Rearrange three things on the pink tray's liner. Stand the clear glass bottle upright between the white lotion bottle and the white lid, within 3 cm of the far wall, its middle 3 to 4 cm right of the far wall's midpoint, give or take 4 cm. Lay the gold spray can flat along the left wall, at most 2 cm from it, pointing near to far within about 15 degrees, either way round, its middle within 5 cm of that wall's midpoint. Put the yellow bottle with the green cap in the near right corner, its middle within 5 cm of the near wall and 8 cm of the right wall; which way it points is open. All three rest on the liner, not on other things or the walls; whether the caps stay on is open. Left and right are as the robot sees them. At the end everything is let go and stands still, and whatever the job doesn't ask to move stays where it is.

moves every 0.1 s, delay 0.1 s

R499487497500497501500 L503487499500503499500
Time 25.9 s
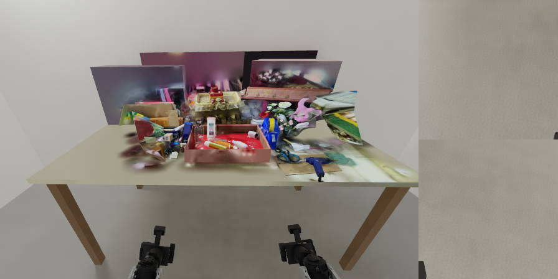C527 R589692363509563577599485500089e582658212 L444691364494563577599513497089e449659213 E500527

R494475495501494502500 L506472499501505498500
R495456492502491502500 L507452499503509498500
R495447489501489503500 L510441498503511497500
R495441488502488503500 L510435497503512497500
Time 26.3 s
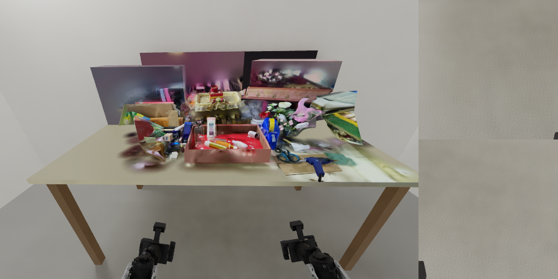C527 R587681361500562578599488509089e586658211 L447681362503564577599510487089e445658212 E500527

R497441489503489503500 L509435497504511497500
R495443488502489503500 L510436497504512496500
R494444487501488503500 L510435498503512497500
R493442487502488503500 L509434498503512497500
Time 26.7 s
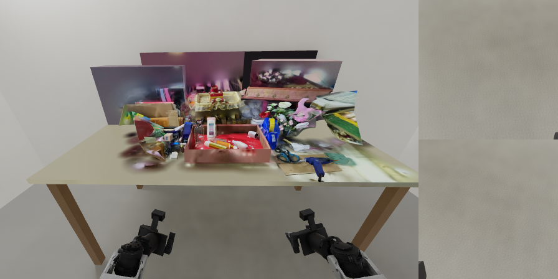C527 R584655356482560578596494526089e601654210 L454656359523561575595504468089e429654214 E500527

R495441488502488502500 L508433499504512498500
R493442488502488503500e584460510 L512430496503514497500e399448528
R493438486501486502500e595448513 L515420492503517496500e395436533
R496448488501488501500e580452511 L510430494502513498500e409440530
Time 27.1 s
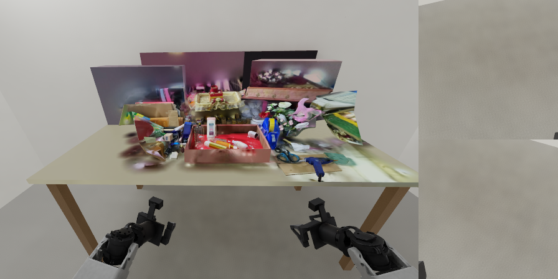C527 R583639352472557577593497536089e618647211 L456642358532559574591502459089e411646220 E500527

R493436486502486502500e580446515 L514418493503516497500e415437535
R491427485502485503500e578440518 L518410491503518496500e419432539
R493443488501488502500e565447515 L514426492503514497500e432439532
R493435488501486500500e565440521 L516421492502512499500e435432537
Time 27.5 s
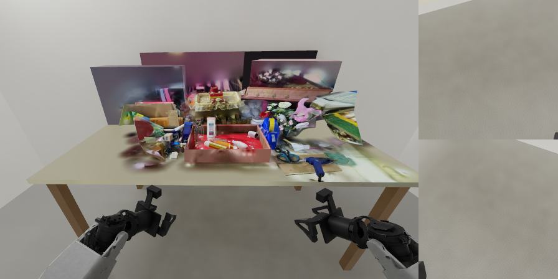C527 R581624349461555574588500547089e636634214 L459625357543556571586499448089e393634227 E500527

R491429487500484499500e567429526 L518416491501511500500e438425542
R490422486497482496500e572410535 L521411491500509501500e442417549
R492439489497486496500e560419529 L514427494501506502500e453427539
R491432488495484494500e562400534 L516425493500504503500e459425542
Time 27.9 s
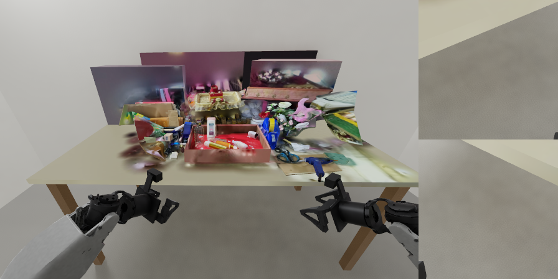C527 R579608347452555569582500557089e651618220 L465607355550556566581498441089e379617237 E500527

R489424487493481492500e562381540 L518420492499503503500e463417546
R488413486491479490500e559361543 L522412492498503503500e467408550
R491426488492482491500e549373534 L519426492498502503500e472416541
R493414487491481490500e543362535 L522415490498502504500e475408547
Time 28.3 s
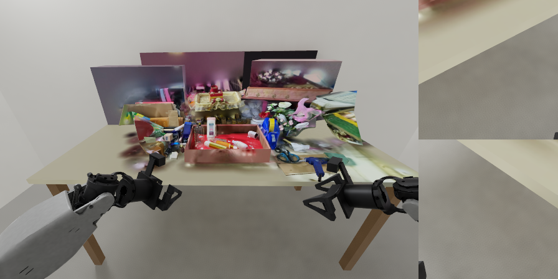C527 R575596345446559560574499568089e662601228 L469595354551558564579498439089e372603246 E500527

R499425489493485491500e535377525 L517425491498501503500e477413538
R498412486491482490500e531366526 L520411490497501504500e480403544
R502420486491484491500e527373520 L517421490498501504500e482409537
R507426487492487492500e524383514 L513430491498500503500e483416530
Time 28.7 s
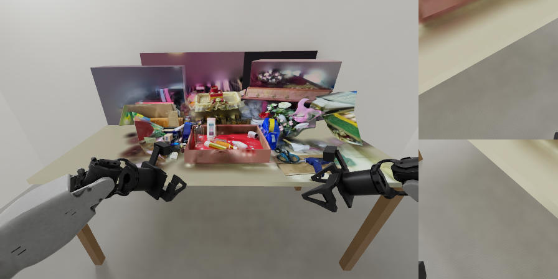C528 R571589343443562553566498575089e668589234 L473587351551559563578498438089e371593248 E500527

R509422486491486491500e522383512 L513430491498500504500e486421531
R512431486491488492500e520390508 L511442491498500503500e487428525
R513424485491486491500e518387507 L513437491499500503500e490431527
R516432486492488492500e517398503 L509447493e492445523
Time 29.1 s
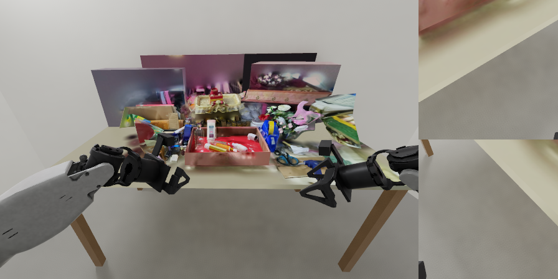C527 R568583343442565549562497578089e669579238 L476578350550561561578498437089e369582254 E500527

R518441487492490493500e516410500 L508459494e493459519
R520449487492491493500e515422497 L506471496e494473515
R521456488492493494500e514431494 L504481497e496484512
R523459489494494495500e513440492 L502484499e497494510
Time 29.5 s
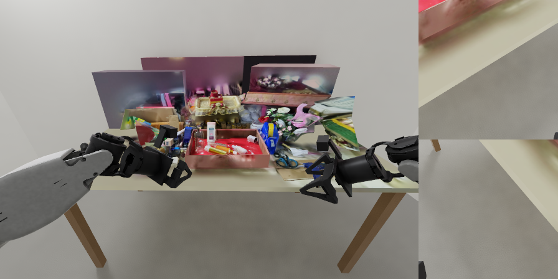C527 R566584344440568543557497582089e670576244 L477577350548563561579499438089e368579257 E500527

R523466490494496495500e512451491 L501490500e498503510
R522472491495497496500e510459490 L503497499e497503510
R520476492495497497500e509467490 L503496499e498503511
R519477493496498498500e508472490 L501491501e498506510
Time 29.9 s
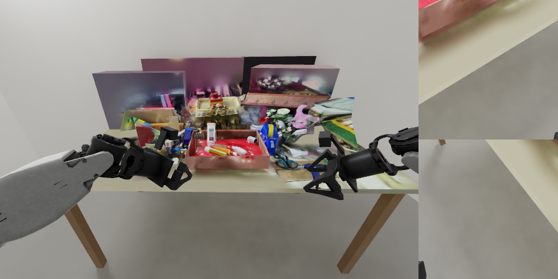C527 R568582343441570541555497584089e671571244 L477579350548564560579499438089e367579257 E500527

R518478494497499498500e507476490 L502497501e498506509
R516479495e506480491 Le498506508
R514480496e505484492 Le498505508
R512482497e504489492 Le498505507
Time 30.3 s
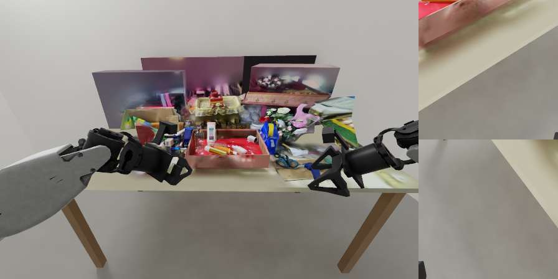C527 R570579343442571539553498584089e672566244 L477575350549562561578500438089e367577257 E500527

R510485497e504492494 Le498506507
R508486498e503496495 Le498507506
R507488499 Le498507506
R505490499 Le498506505
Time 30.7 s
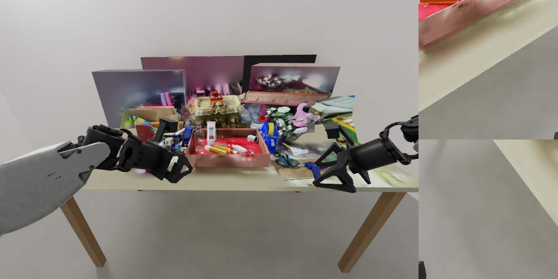C528 R570575341443572539555499584089e670560240 L476572350550562561577500437089e365574260 E500527

R503491500e501504498 L500503499e498504505
R501496499e501506499 L501503499e498502505
Re501507500 L500495501e499504506
R501494500e500507500 L498495501e499506505
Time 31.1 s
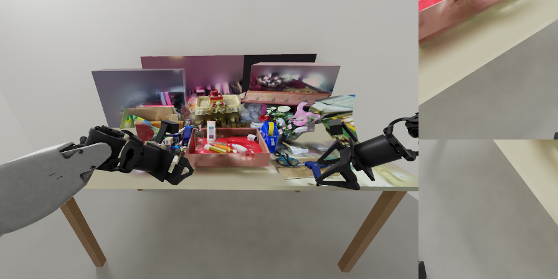C528 R570573341443573538555499584089e670558239 L477570350550562561577500436089e364573260 E500527

R501494501e500508500 Le499506504
R501498500e500508500 L500504500e499506504
Re500508500 L500502500e500505504
Re500508500 Le500505504
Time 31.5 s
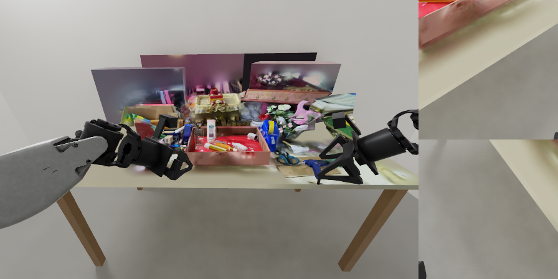C527 R573567339443572539555498584089e673554238 L479568348550562560577500437089e367570258 E500527

Re500507500 Le500505503
Re500507500 Le500505503
B505500500
B510500500
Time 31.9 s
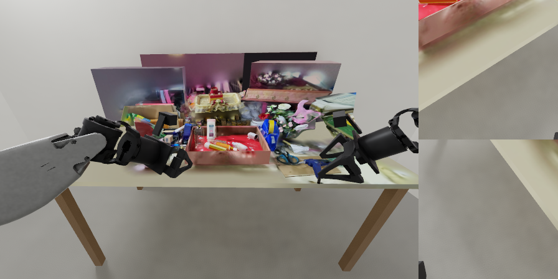C527 R573566339442572539555498584089e673553239 L479566348550562561577500437089e367569259 E500527

B515501500
B519501500
B520501500
B520502500
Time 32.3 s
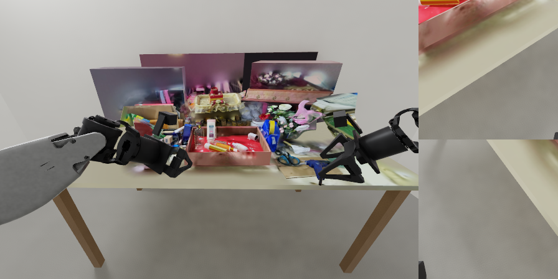C527 R572569341442572538553498585089e674555242 L478568349548562562579500438089e367571257 E500527

B520502500
B520502500
B520502500
B520503500
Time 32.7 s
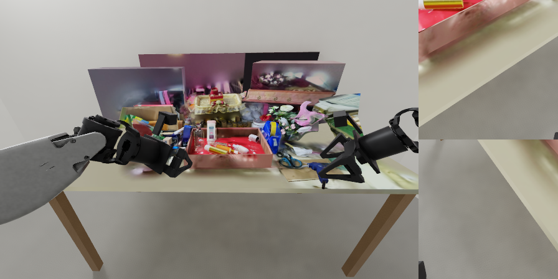C527 R572567341442572538554499584089e673554241 L477567348549562561578500438089e366569257 E500527

B520503500
B520503500
B521503500
B521503500
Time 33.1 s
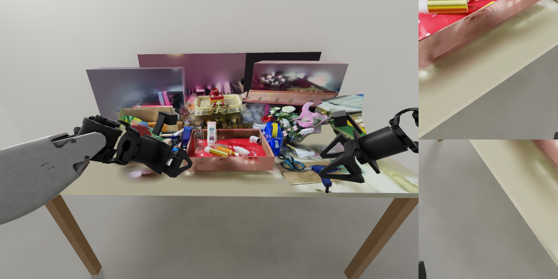C527 R572569340442572539554499584089e672555239 L477568348549562561578500437089e366571258 E500527

B521503500
B520502500
B520502500
B520502500
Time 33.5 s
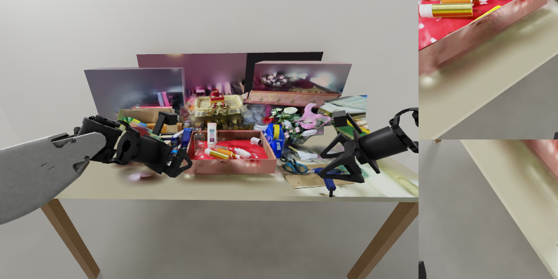C527 R573567343442572538554499584089e674554243 L478567351549562561578500437089e367569260 E500527

B520503500
B520503500
B520503500
B520503500
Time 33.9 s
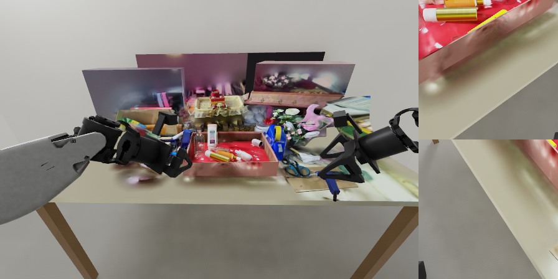C527 R573568341442572538554499584089e673554241 L478567349549562561578500437089e367570259 E500527

B520503500
B520503500
B520503500
B521502500
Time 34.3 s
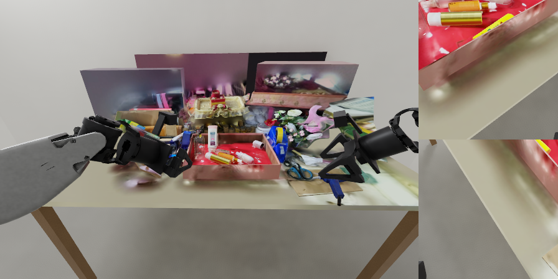C527 R576568344442572538554499584089e677554244 L481567351549562561578500438089e371570260 E500527

B521502500
B521502500
B520503500
B520503501
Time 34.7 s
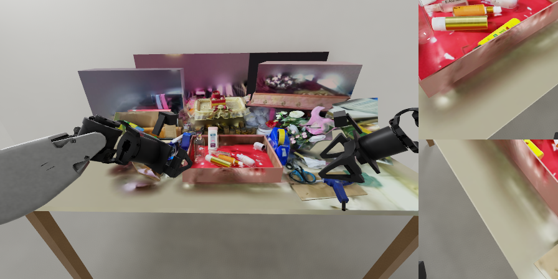C528 R572569340442572539554499584089e672555239 L478568349549562561578500437089e366571259 E500527

B520503500
B520503500
B520503500
B520503500
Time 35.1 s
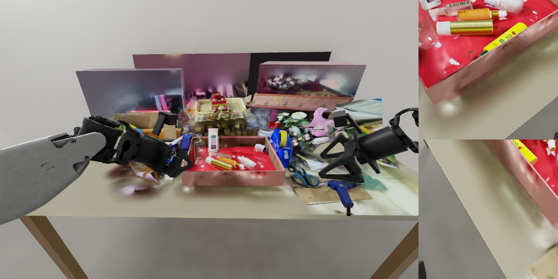C528 R572569342442572538554499584089e673555242 L478568350549562561578500438089e366570260 E500527

B520502500
B520502500
B520502500
B521503500
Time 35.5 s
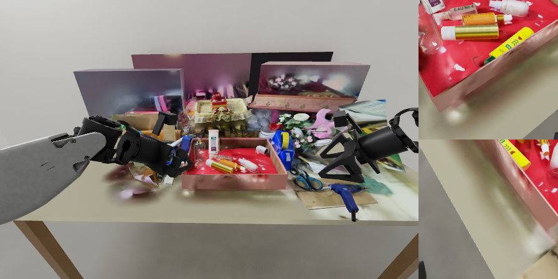C528 R571569342442572539554499584089e671555241 L476568350549562561578500437089e364571260 E500527

B521503500
B521503500
B520503500
B520503500
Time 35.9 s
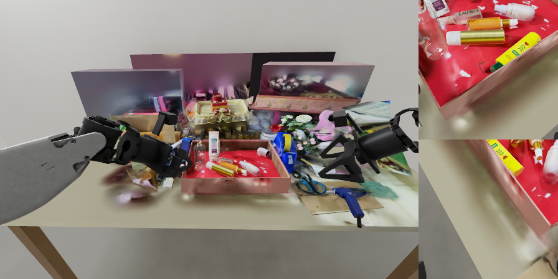C527 R571568340442572539555499584089e671554240 L476567349549562561578500437089e365570259 E500527

B520503500
B520502500
B520502500
B520502500
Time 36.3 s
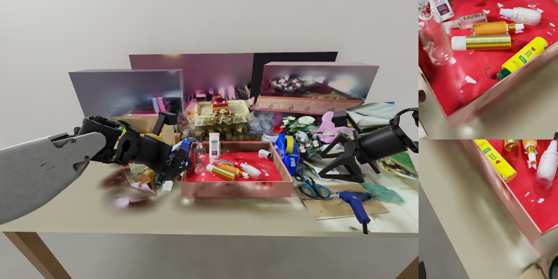C527 R572567342442572539554499584089e673554241 L478567350549562561578500437089e366569260 E500527

B520503500
B520503500
B521503500
B521503500
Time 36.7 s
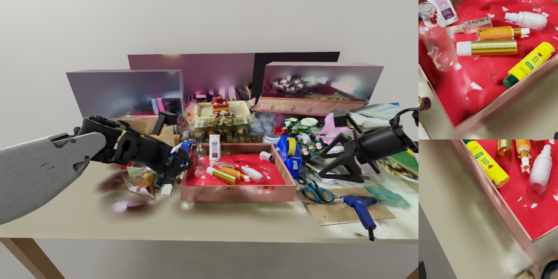C528 R576571337442572539554499584089e677557237 L482571345549562561578500437089e370573255 E500527

B521503500
B520503500
B520503500
B520502500
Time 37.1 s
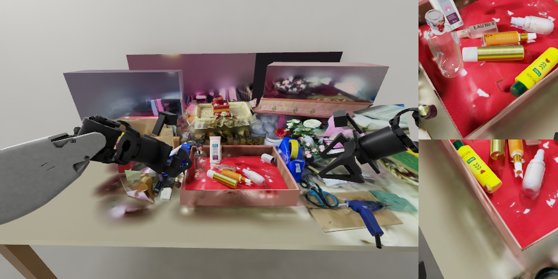C527 R572569340442572539555499584089e672555240 L477569349549562561578500437089e366571259 E500527

B520502500
B520502500
B520503500
B520503500
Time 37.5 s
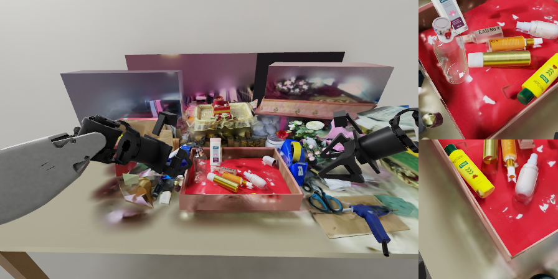C527 R575569339442572539554499584089e675556239 L480569348549562561578500437089e368571258 E500527

B520503500
B521503500
B521503500
B521503500
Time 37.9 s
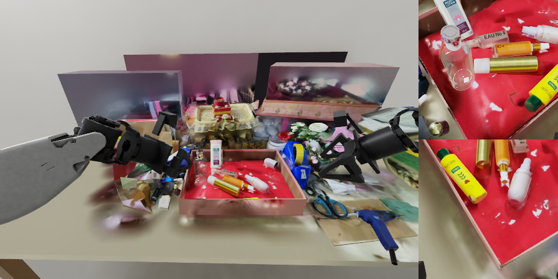C528 R571568339442572538553499585089e672554240 L476567346549562562578500438089e366570255 E500527

B520502500
B520502500
B520502500
B520503500
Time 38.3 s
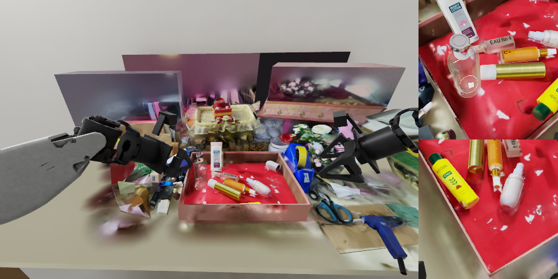C527 R573566343442572538554499584089e674552243 L478565351549562561578500438089e367568259 E500527

B515503500
B510502500
B506502500
hold
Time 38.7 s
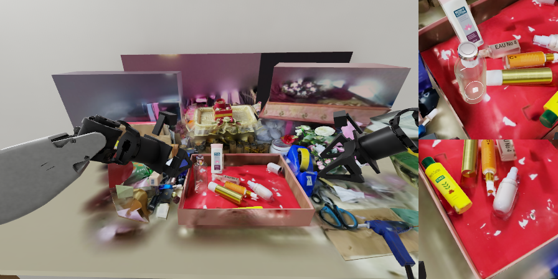C528 R574569340442572539554499584089e674556239 L479569348549562561578500437089e368571258 E500527

hold
hold
hold
E500638
E500638
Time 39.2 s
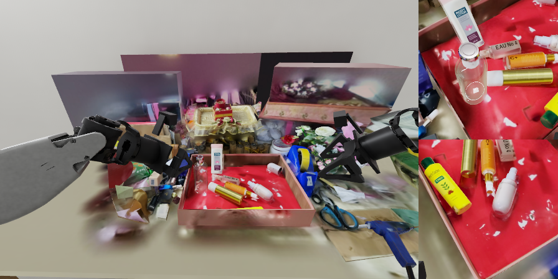C528 R574569340442572539554499584089e674556239 L479569348549562561578500437089e368571258 E500530

E500596
E500524
hold
hold
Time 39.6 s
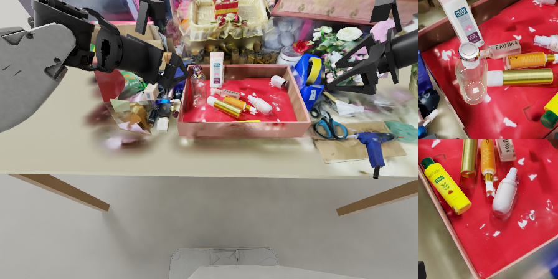C555 R570559338442572539554499584089e670545237 L475558346549562561578500437089e364561256 E500555

L502510506
L504518512500499499500
L506527518501499499493
L510534518500500499493e505506507
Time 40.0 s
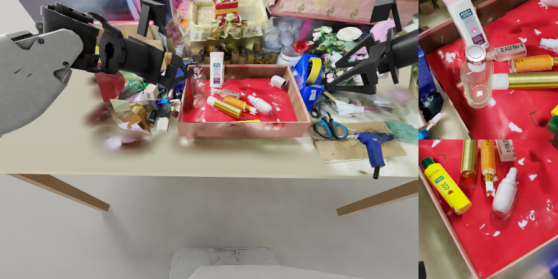C555 R570559338442572539554499584089e670545237 L475561349549561563579501438088e364562256 E500555

L509529515500500499500e503501506
L506519514501499499500
L505508517504499498500
L506516514
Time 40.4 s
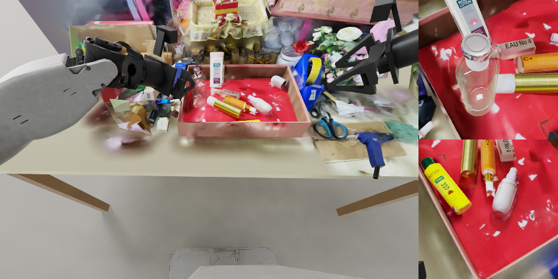C555 R570559338442572539554499584089e670545237 L478572357549559564580500439082e366565259 E500555

L506519509
L505516506499500499500e501497504
L504510505500499499493e500494503
L502504506501499500493
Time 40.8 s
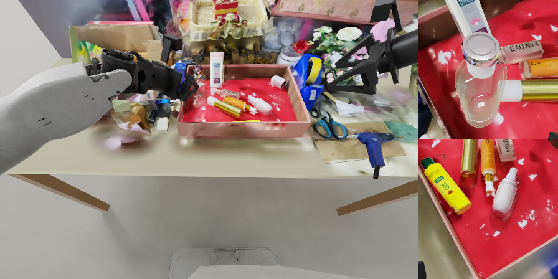C555 R570559338442572539554499584089e670545237 L481582359549561562579498439080e368566261 E500555

L501497507
L501504506
L503506505
L503507505e501497503
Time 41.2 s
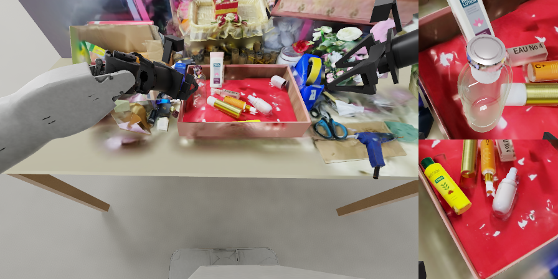C555 R570559338442572539554499584089e670545237 L481580361549559565580499440075e368565262 E500555

L502507503e499495502
L500502502
L500494502
L500497501
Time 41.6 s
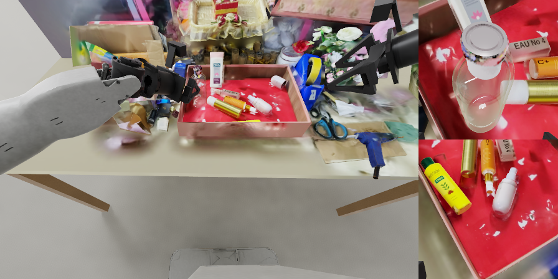C555 R570559338442572539554499584089e670545237 L481583362549559564580499440075e368564263 E500555

hold
hold
L505505505501500499500
L508509511
L514514518
